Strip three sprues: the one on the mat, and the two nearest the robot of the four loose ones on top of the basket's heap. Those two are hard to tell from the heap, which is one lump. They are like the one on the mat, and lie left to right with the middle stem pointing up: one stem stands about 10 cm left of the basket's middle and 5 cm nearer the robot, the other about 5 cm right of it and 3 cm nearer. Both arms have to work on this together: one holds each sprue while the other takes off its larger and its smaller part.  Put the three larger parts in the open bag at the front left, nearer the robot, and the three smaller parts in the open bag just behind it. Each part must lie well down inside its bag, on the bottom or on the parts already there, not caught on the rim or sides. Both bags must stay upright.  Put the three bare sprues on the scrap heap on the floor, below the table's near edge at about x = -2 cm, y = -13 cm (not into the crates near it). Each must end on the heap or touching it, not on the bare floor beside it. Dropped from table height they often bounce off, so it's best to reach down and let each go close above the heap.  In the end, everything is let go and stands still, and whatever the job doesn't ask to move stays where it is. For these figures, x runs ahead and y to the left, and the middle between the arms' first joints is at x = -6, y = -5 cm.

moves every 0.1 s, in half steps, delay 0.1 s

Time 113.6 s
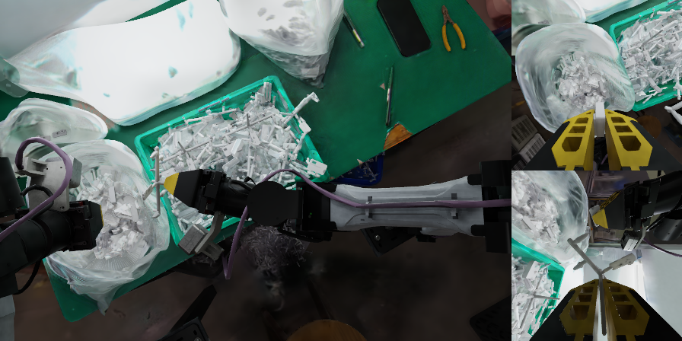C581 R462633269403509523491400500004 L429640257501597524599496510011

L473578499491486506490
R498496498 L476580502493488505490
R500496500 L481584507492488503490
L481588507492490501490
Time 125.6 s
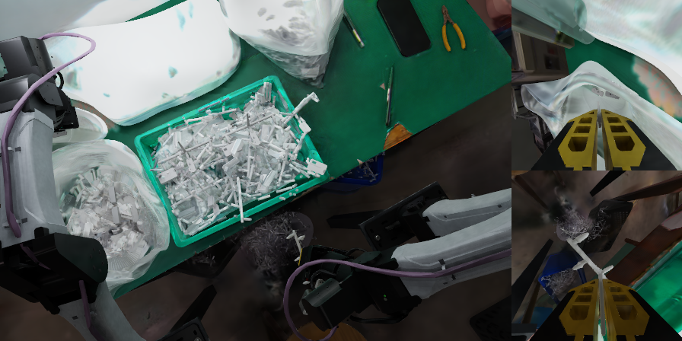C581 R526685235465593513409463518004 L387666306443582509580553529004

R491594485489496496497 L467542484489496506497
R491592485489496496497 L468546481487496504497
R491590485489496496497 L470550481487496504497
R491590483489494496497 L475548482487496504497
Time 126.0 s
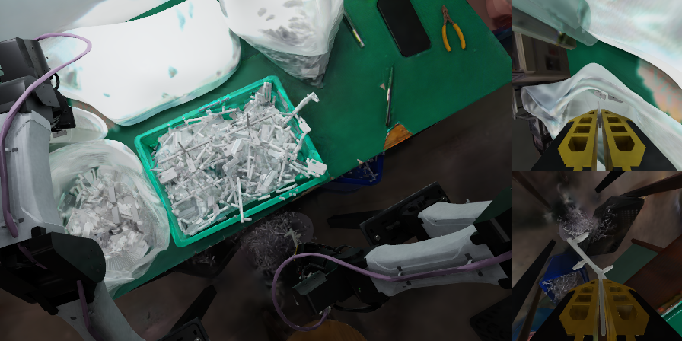C581 R526700236470594512407468519004 L384667306442581510579553530004

R491592485489494496497 L478544481487496504497
R493592485489494496497 L482540481487496504497
R494592487489496496497 L482540481487496504497
R496592487489496496497 L482538479484496503497
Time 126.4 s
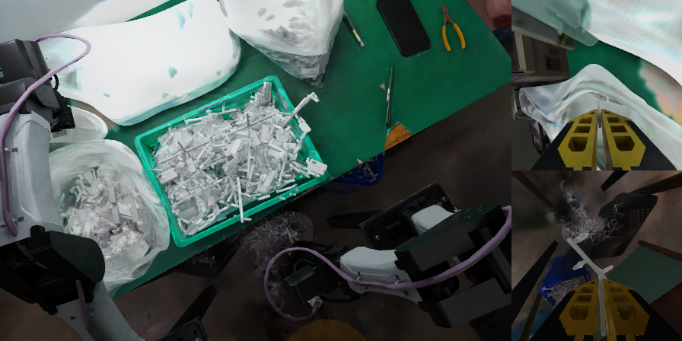C581 R525715236474596511406472519004 L384668306442581510579553530004

R494590487489496496497 L482536481487496504497
R491590485489494496497 L484530480487496504497
R487588482487494498497 L487518484490498504497
R487588484487494498497 L492504491
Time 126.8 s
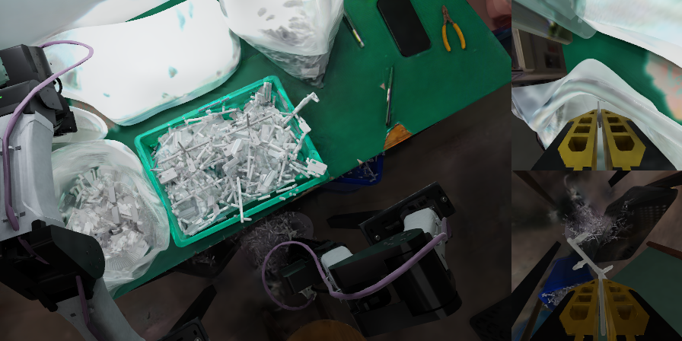C581 R526730237478597511405476520004 L382673305441581506579555528004

R494590487489494496497 L499500496
R498592488491496494497 L502498498
R502592489490496492497
R506592491490496492497
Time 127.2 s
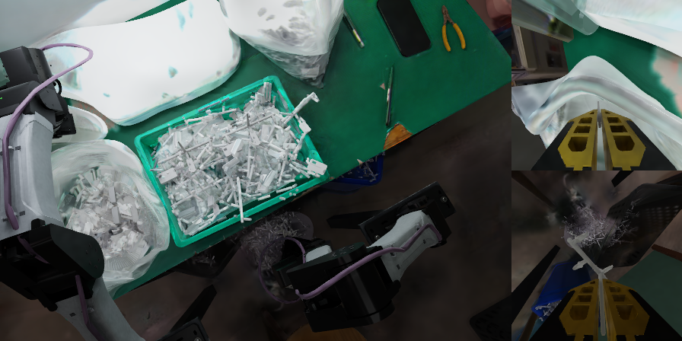C581 R523744236479597509405478521004 L381673304440580504578557527004

R511592494492494489497 L502494502
R515594495492494487497 L503494504
R517596495492494487497 L503494504
R522596498493496485497 L503494504
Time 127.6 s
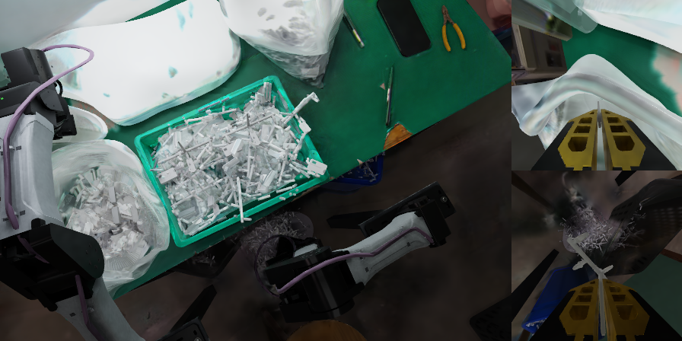C581 R521759236481598506404480521004 L381674303440580503578557527004

R526596499493496485497 L503494504
R528596499493494483497 L501494504
R531596501493494483497 L500494502
R535596502495494481497 L503494504
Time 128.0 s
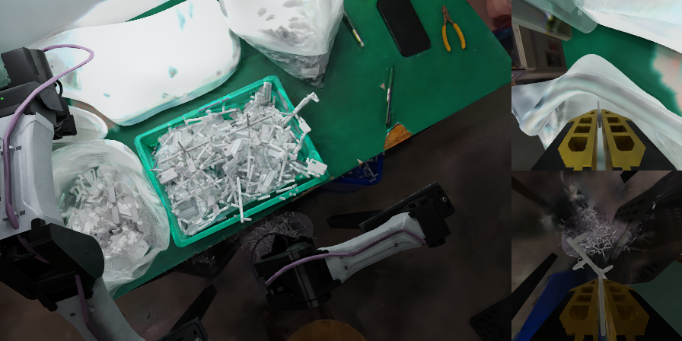C581 R519773236483598505404482521004 L381674303440580503578557527004

R541598503494496479497 L503494504
R545598504496496478497 L500494502
R550598505496496476497 L500494502
R552598507496494476497 L500494502
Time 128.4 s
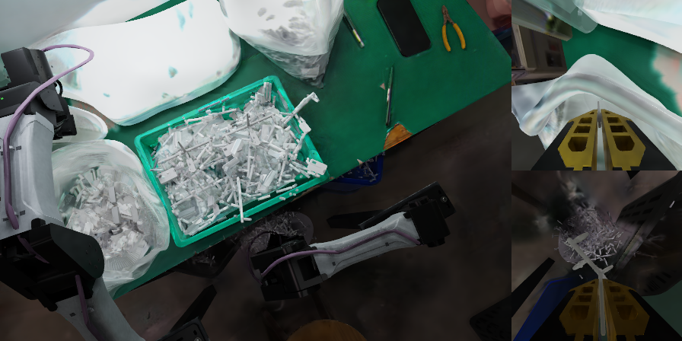C581 R517788236485599503404485521004 L381674303440580503578557527004

R554598507495494474497 L500494502
R556592506495496474497 L500494502
R558568506496496476497 L500494502
R560558506496496476497 L500494502
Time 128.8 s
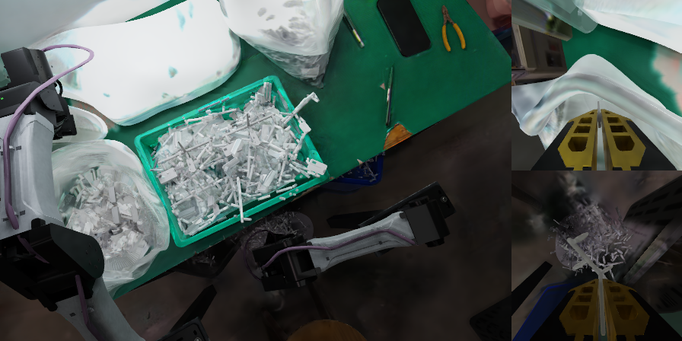C581 R516802236488599503403488521004 L381674303440580503578557527004

R558550506496496478497 L500496502
R554552505497496480497 L502496502
R556546504497496480497
R558540504497496480497
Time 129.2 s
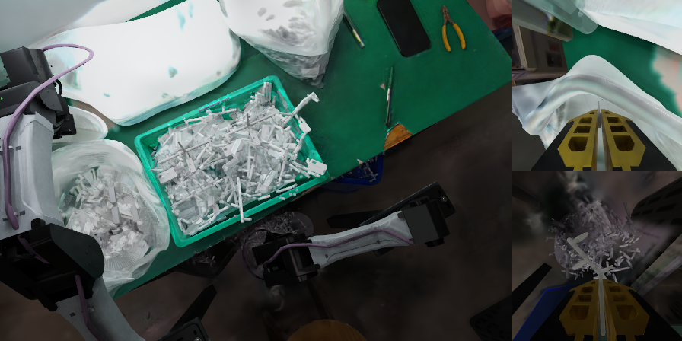C581 R517808236491600502403490521004 L381673304440580504578557527004

R558536504497496480497
R558532504495496481497
R556528504495496481497
R556528504495496483497
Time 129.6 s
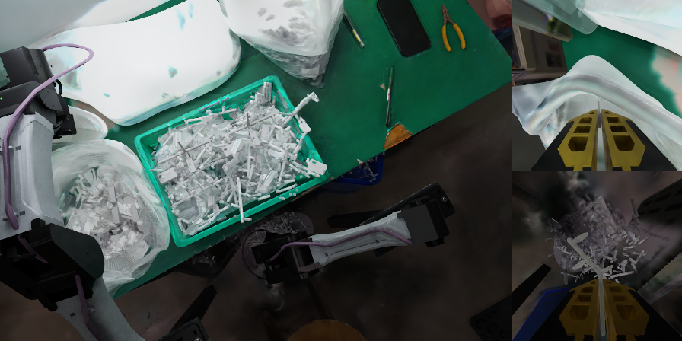C581 R517812236492600502403492521004 L381673304441580504578556527004

R556530504497496482497
R555528502497496482497
R558522504497496482497
R558516504497496482497
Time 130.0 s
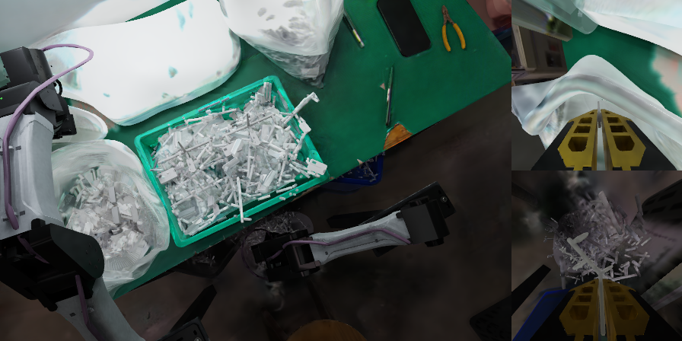C581 R517814237493600502402493521004 L381673304441580504578556527004

R555514502495496485497
R553514503495496485497
R553514503495498485497
R549512504498498486497
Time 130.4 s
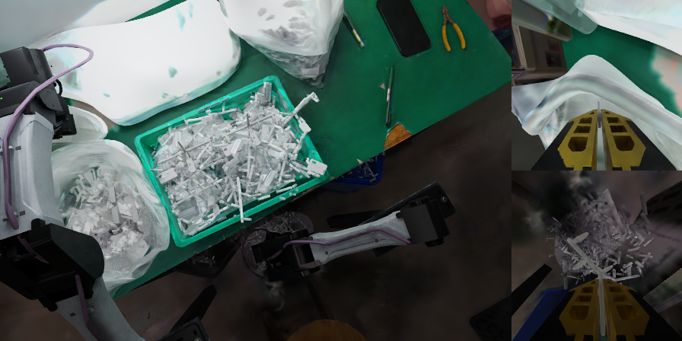C581 R518815237495600501402495520004 L381673304441580504578556527004

R537508504498498490497
R518502501
hold
R493498497
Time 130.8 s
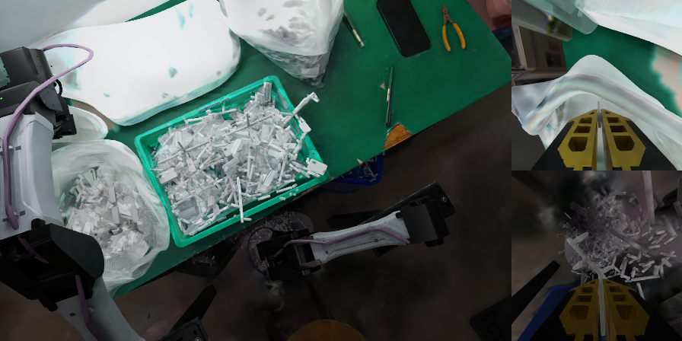C581 R525816237501600500402501519004 L381673304441580504578556527004

R493498497
R494498499
R494498499
R494498499
R491498497
R491498497
R493498497
R494498499
R494498499
R494498499
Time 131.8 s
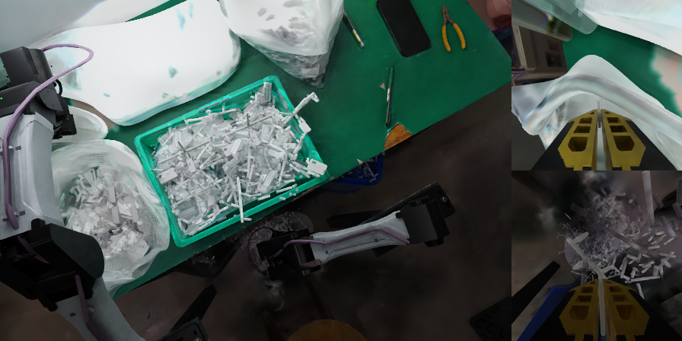C581 R525816237500600500402500519004 L381673304441580504578556527004

R496498499
R496498501500500500531 L500498500500498500514
R496498501500500500531 L500498500500498500513
R496478501500500500521 L510484498502500500510
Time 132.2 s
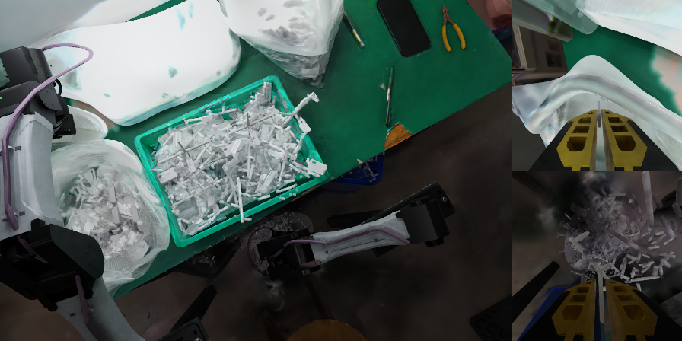C581 R525816237500600500402500519023 L381672304441580504578556527010

R496460499 L521474492
R489436498 L532456486502502500500
R481426493 L542444485
R474422492499500506500 L546442484502502502500
